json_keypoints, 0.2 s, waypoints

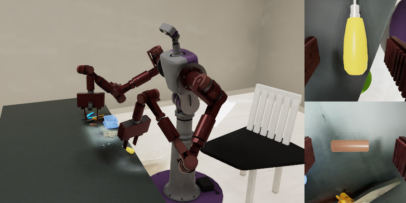R 563 -128 49, 5 15 -99, 96 -29 0, 64. L 423 274 49, 14 -33 -94, -92 -38 0, 52. Base. Camera 762 1707 820, -29 -89 -34, -95 31 0
{"right": {"points": [557.0, -146.7, 167.0, 522.6, -116.4, 48.5, 602.6, -140.3, 48.6]}, "left": {"points": [406.7, 313.6, 161.6, 389.7, 260.6, 49.4, 456.2, 288.1, 49.4]}, "base": [0.0, 0.0, 0.000]}

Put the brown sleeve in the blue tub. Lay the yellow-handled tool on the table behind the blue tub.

{"right": {"points": [557.8, -144.0, 166.8, 523.4, -115.8, 47.9, 602.6, -138.6, 48.2]}, "left": {"points": [406.0, 313.8, 160.2, 389.8, 261.2, 47.9, 454.7, 288.0, 48.0]}, "base": [-0.6, 0.0, 0.000]}
